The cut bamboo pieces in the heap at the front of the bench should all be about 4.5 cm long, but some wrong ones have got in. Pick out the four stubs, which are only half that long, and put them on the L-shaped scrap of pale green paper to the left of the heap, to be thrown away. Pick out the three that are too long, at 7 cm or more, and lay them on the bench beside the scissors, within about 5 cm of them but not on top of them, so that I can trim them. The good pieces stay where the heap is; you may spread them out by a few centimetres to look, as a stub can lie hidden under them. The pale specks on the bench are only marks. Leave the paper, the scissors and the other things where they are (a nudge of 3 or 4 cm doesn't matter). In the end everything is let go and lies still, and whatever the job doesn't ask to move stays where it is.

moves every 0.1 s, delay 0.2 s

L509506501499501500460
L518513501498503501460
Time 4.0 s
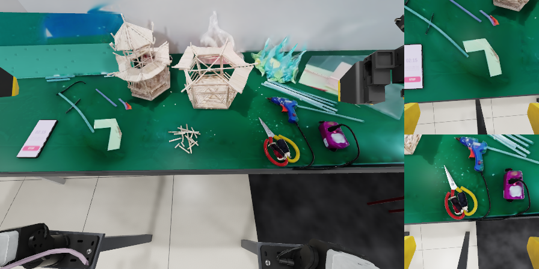C560 R575555300504589546600499494094 L399555310503589546600500493094

L528519502497506502460
L532519503498508503462
L532518503498508503473
L532518503498508503491
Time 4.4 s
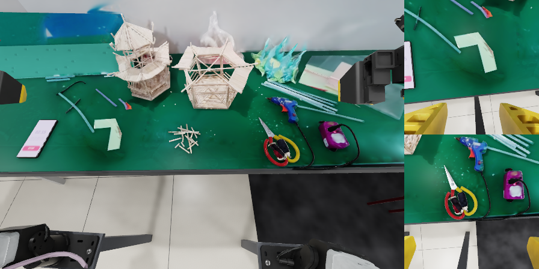C560 R575555300504589546600499494094 L405562310505591540599500488035

L533519503497508503500
L534522504496508504500
L525517505497505503500
L525518505497506503500
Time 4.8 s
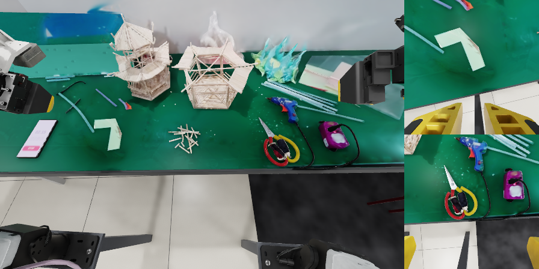C560 R575555300504589546600499494094 L417569310506593535597502476018

L528518506498507503500
L535523505497509503500
L526519504497506503500
L526518504497506503500
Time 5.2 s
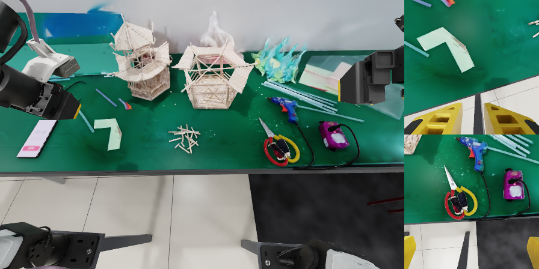C560 R575555300504589546600499494094 L426575311506595530594504467018

L529519505497507503500
L536523505496510503500
L527518504497507502500
L528517505498507502500
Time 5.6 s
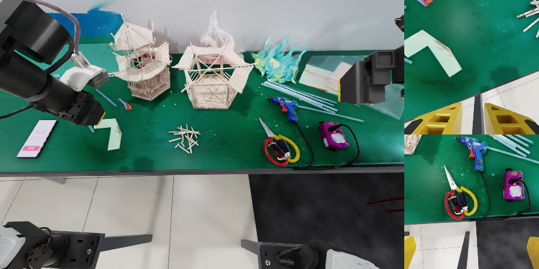C560 R575555300504589546600499494094 L436583312505597524591505459018

L531517505498508502500
L537522506496510502500
L530515507498508501500
L532511509500508500500
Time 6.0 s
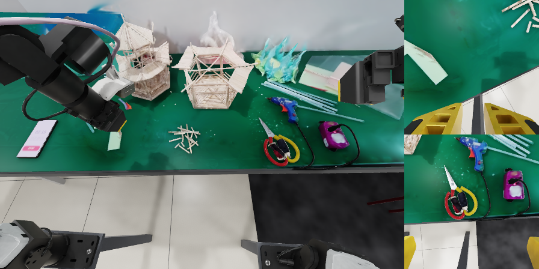C560 R575555300504589546600499494094 L445591311503599516586505450018

L538508510500509499500
L544513511499511499500
L535511509499509499500
L534512508499509499500
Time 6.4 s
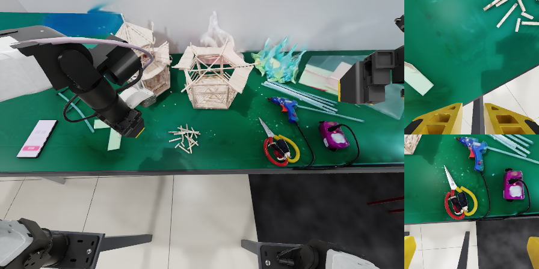C560 R575555300504589546600499494094 L453598312500599510582505443018

L537512509499510498500
L543517508498512499500
L536514506498511498500
L529516506498510498500
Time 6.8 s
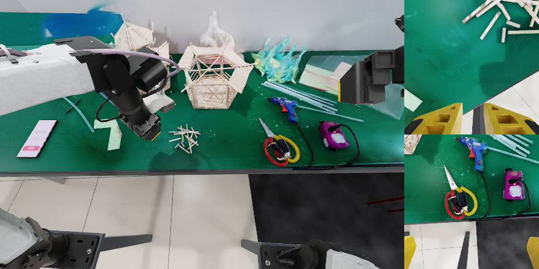C560 R575555300504589546600499494094 L462605313498600505577505436018

L524516506499509497500
L523517507499509497500
L522516504499509497500
L521512504500508497500
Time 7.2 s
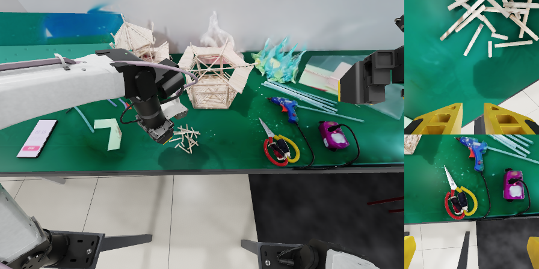C560 R575555300504589546600499494094 L468613314496600501572504430018

L518505505501506496500
L516503505501505496500
L514503505501504496500
L514505505501504496500
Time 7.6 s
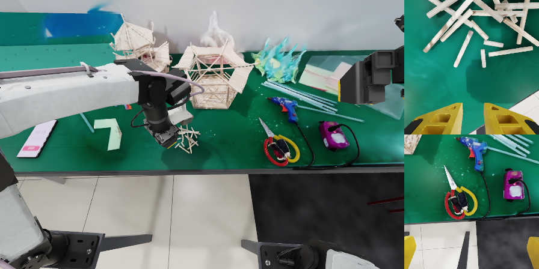C560 R575555300504589546600499494094 L470618313495600499568503427018

L513506504501503497500
L511507503501503497500
L510508502501503497500
L509507500500503498500
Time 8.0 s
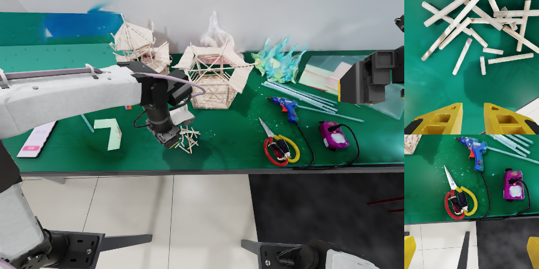C560 R575555300504589546600499494094 L471620314496600499567502426018

L506507497499503499500
L506506497499503499500
L506505497499503499500
L507505498499503499500
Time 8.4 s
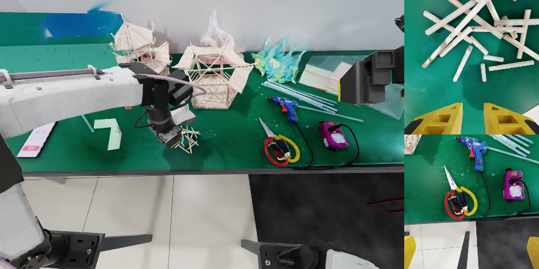C560 R575555300504589546600499494094 L472621315497600501567503426018

L507505498499503499500
L506504498499503499500
L504501499
L503499501
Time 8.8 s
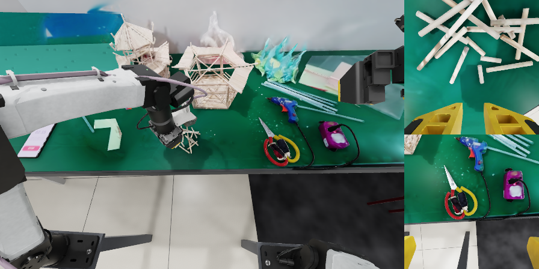C560 R575555300504589546600499494094 L473622315497600500566502425018

L502499501
L501499501
L501498502
L501498502
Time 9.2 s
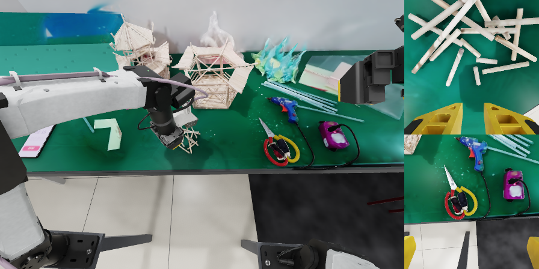C560 R575555300504589546600499494094 L473623314497600499565501424018

L501498502
L501498501
L501498502
L501498502
L501498502
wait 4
L500507497
L501514494
L500521494
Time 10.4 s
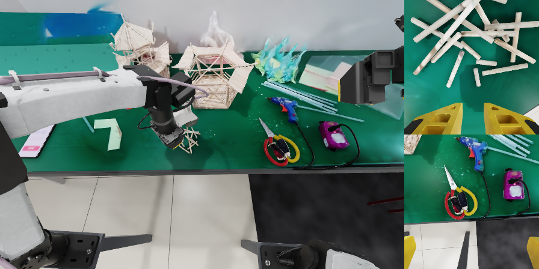C560 R575555300504589546600499494094 L474622315498600500565501424018

L495527490498499502500
L493526490497499503500
L492522490497498503500
L493518492497499502500
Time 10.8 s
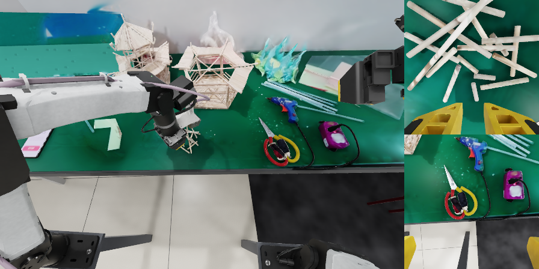C560 R575555300504589546600499494094 L476626315500600502564502423018

L494515492498499502500
L494513492497499502500
L493512492497498502500
L494511492498498502500
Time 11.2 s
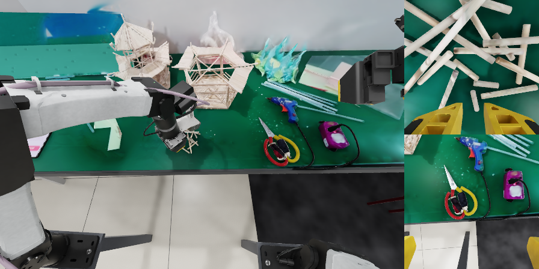C560 R575555300504589546600499494094 L476630315500600502564502424018

L494510492498499502500
L493509492498499502500
L494508492498499502500
L494508492497499502500
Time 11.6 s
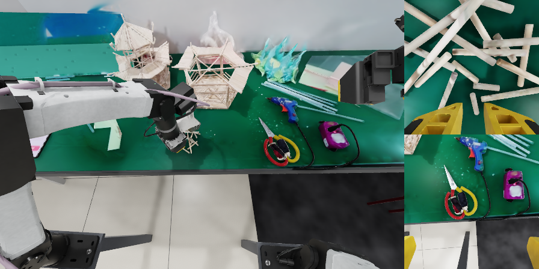C560 R575555300504589546600499494094 L476630315500600502565501424018

L494508492498499502500
L495506494498499502500
L496505494
L496505495
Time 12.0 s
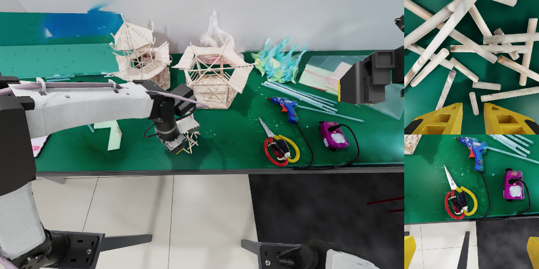C560 R575555300504589546600499494094 L475631315500600501565501424018

L496505495
L496505495498499502495
L496505495498499502495
L495505495499499502495
L495505496499499502495
L495505496499500502495
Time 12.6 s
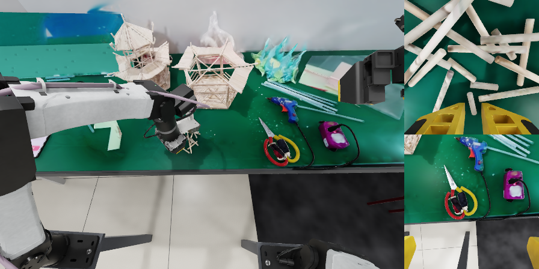C560 R575555300504589546600499494094 L475631314500600501565501424013

L495505496499500502495
L495505496499500502495
L495505496
L495505496
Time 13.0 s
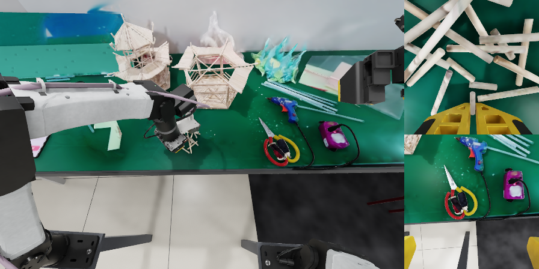C560 R575555300504589546600499494094 L475631314500600501565500424003

L495505496
L497495498501500500508
L499486500503500498500
L501474502505500496500
L504463506507500493500
L506463507508500493500
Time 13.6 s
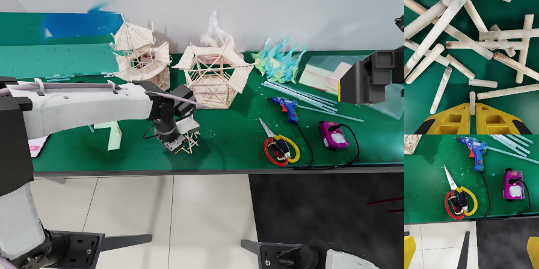C560 R575555300504589546600499494094 L475631313500600501565500424003

L506467508507500494500
L504475506505500496500
L503480505504500497500
L504480505504500497500
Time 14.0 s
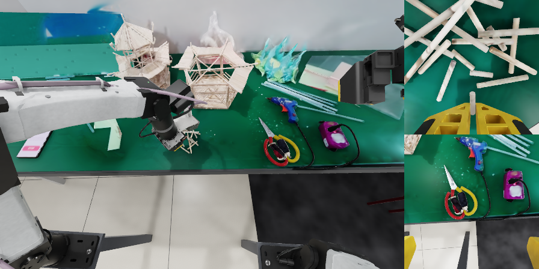C560 R575555300504589546600499494094 L475627314503600504565501424003

L504481505504500497500
L504481506504500496500
L504484506504500497500
L503490504503500498500
L502496503
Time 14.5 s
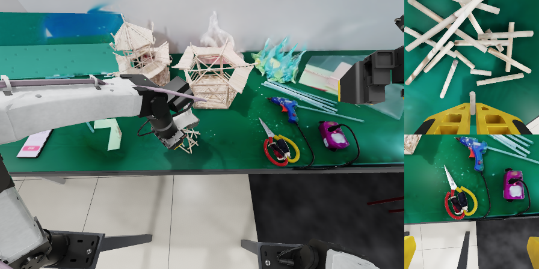C560 R575555300504589546600499494094 L476624314505600506565501424003

L501498502
L501498502
L501498502
L501499502
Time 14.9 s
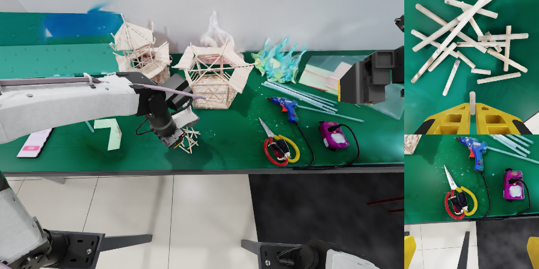C560 R575555300504589546600499494094 L476622315506600507565501424003

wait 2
L491500504
L481500507
L468500510499500501500
L456503513498500502500
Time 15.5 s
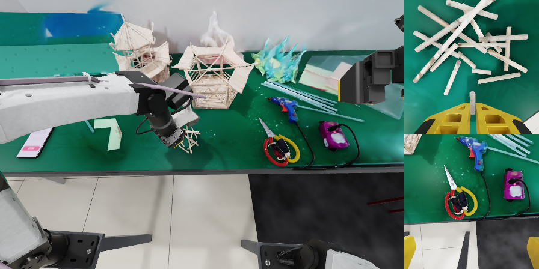C560 R575555300504589546600499494094 L476622315506600508565502424003

L453508512496501503500
L453510508495502503500
L453510506495503503500
L451509506495503503500
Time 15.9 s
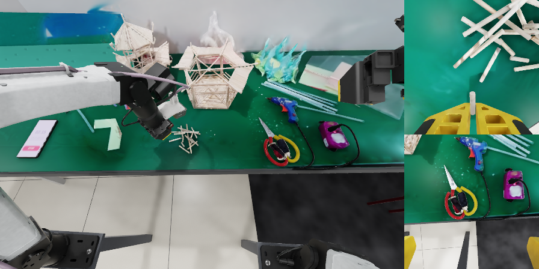C560 R575555300504589546600499494094 L465620322506599509567503426003

L463508501496503502500
R494503502500499500460 L464508501496504502500
R488506503500498500460 L462508501495504502500
R484509504499497500460 L455508505495503502500
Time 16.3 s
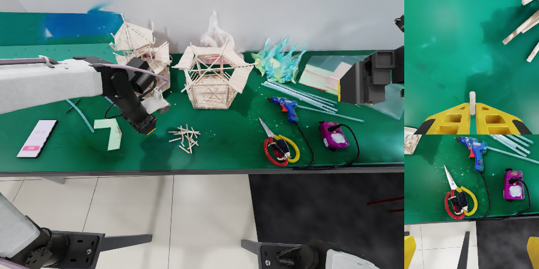C560 R575555300503589546600499494084 L453620326503600508567504426003

R487506503500498500462 L464508502495502501500
R482508504500496499474 L465508501495503501500
R475512506500492498492 L463508502495504501500
R468516507499489498500 L457508506495503501500
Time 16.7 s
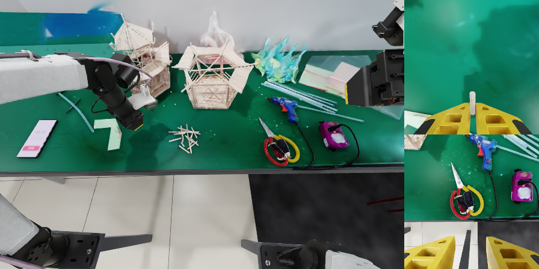C560 R570558301500589545600500499021 L441620330502600507567504426003

R478511504500493498500 L467508504496503501500
R477511504500493498500 L469507507496503501500
R473513506500491498500 L466507509496503501500
R466517507499488498500 L458509513496502501500
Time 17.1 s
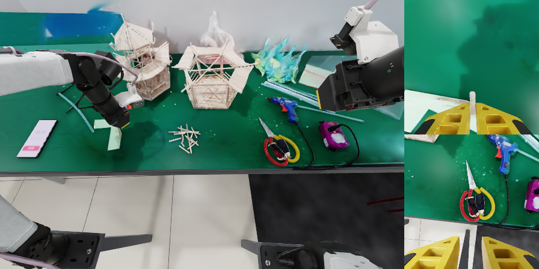C560 R561563304496590543599498512017 L430620332500600505567504426003

R476514505499492498500 L466514508495502501500
R476516507498491498500 L470519505494503501500
R472519509498490497500 L471522504494504501500
R464523510497486497500 L467522507494503501500
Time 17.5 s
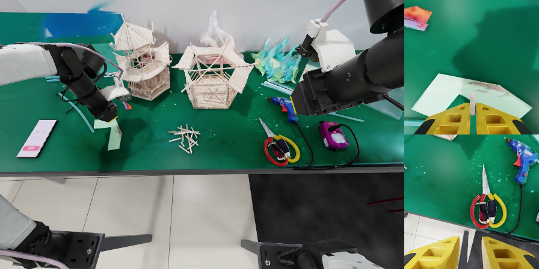C560 R551567306492590542597497525017 L419617337499600506567505426003

R475518506497490497500 L473521504494502501500
R476517506497490497500 L481523501494502500500
R472517508498488497500 L487526499494502500500
R464522510498485497500 L486529499495502500500
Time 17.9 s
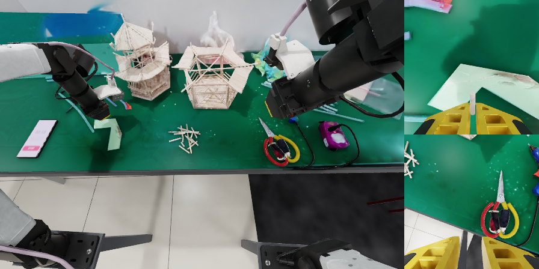C560 R541572308488591539593496537017 L411619340498600505566505425003

R475518507498489497500 L488526498495501500500
R475518506498488497500 L490525498495501499500
R471518507499486497500 L492526496495501499500
R463522509498483497500 L493528496495500499500
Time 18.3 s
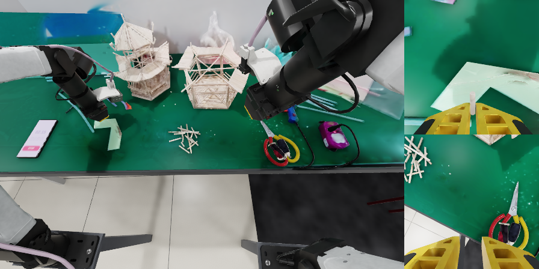C560 R532577311485592535587496548017 L408622341497600504565505424003

R473517506498488497500 L494526495495500499500
R473514508499488498500 L495527492494500499500
R468511511501486499500 L495528491494500499500
R460513513500483499500 L495528490493500499500
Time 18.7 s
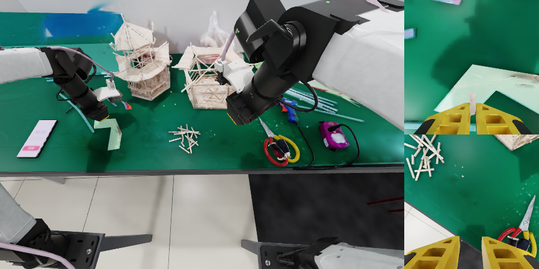C560 R523585313484594529580495560017 L408623342497600505565506424003

R469508510500487499500 L495528488492500499500
R468507510501486500500 L495528488492500499500
R464507512501485501500 L495526488493500499500
R456511514501482501500 L495525488493500499500
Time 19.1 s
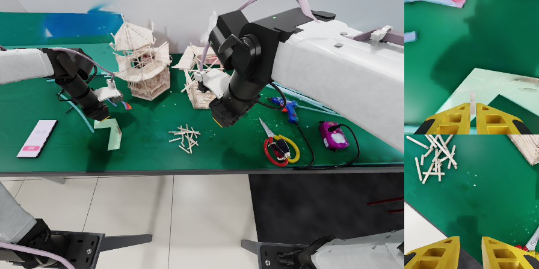C560 R514591316484596524571494570017 L408624343497600506565506424003

R466509509500486501500 L495524488493500499500
R466509509500486501500 L495524488493500499500
R463508511500485501500 L496521490494500499500
R456512512500482501500 L499512494496500499500
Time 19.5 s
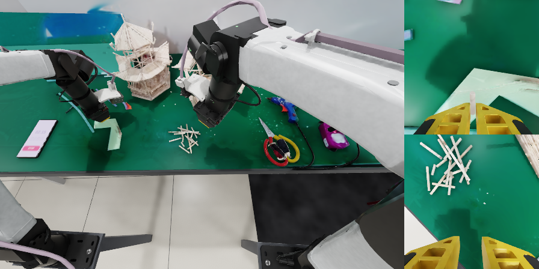C560 R505596319482596521560494580017 L407626342497600504565504424003

R467511506499486501500 L501504498
R468512505498486501500
R464510508499485501500
R456514510499482501500
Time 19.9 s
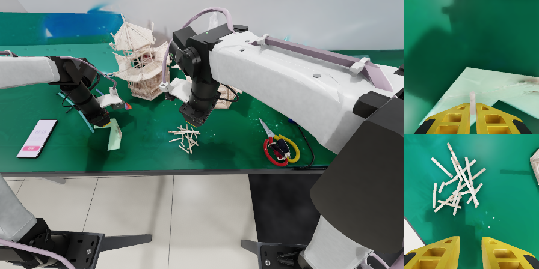C560 R495600322480597517549495587017 L406630340497600499565501424003

R466513503498486500500
R467515503498485500500
R465514506498484500500
R458518509498482501500
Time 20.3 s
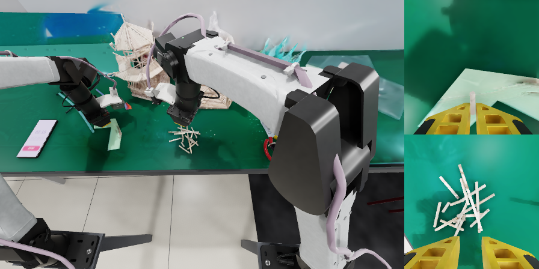C560 R485605325480597512536496593017 L406630340498600499565501424003

R468516504498486501500
R474523501498486501500 L499500500500500500515
R477527501498486501500 L500500500500500500515
R477530503498485501500 L499500500500500500509
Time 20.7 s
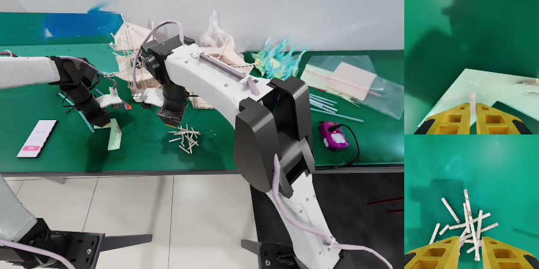C560 R476611328480598507523497597017 L406630340498600499565500424006

R482534498498488500500 L500489503504500500500
R487532496498491501500 L500479506507500500500
R490519496499494502500 L500465509511500500500
R495514494497496501500 L500455511514500500500
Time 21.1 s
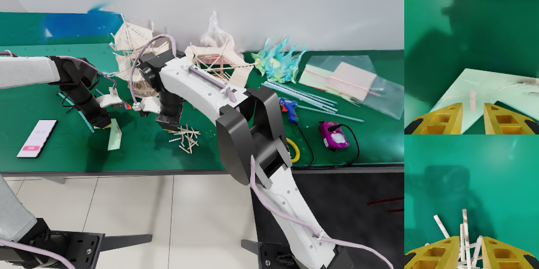C560 R471620330480598504513498599017 L406630340498600499565500424017

R496511493497497500500 L500456510513500500500
R495510494497497500500 L500461503507500500500
R496510494497498500500 L500468496500500500500
R495510495498498501500 L500468496499500500500
